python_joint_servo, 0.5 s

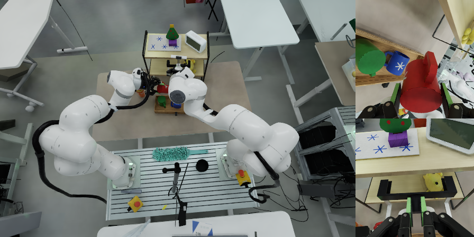R joints -2 -23 44 -128 -47 144 85, 489 -50 336, 85 -10 -53, -11 -99 0, 19. L joints -39 -11 13 -138 -66 137 -3, 451 70 190, 9 -77 -63, 44 -54 72, 61. Camera -149 -4 1176, 35 -2 -93, -9 -100 -2
right.servo_j([-0.036, -0.393, 0.762, -2.243, -0.818, 2.512, 1.478])
right.gripper.move(0.019)
left.servo_j([-0.677, -0.196, 0.233, -2.405, -1.160, 2.399, -0.048])
left.gripper.move(0.061)

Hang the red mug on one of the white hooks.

right.servo_j([-0.073, -0.342, 0.773, -2.205, -0.867, 2.524, 1.489])
right.gripper.move(0.000)
left.gripper.move(0.021)
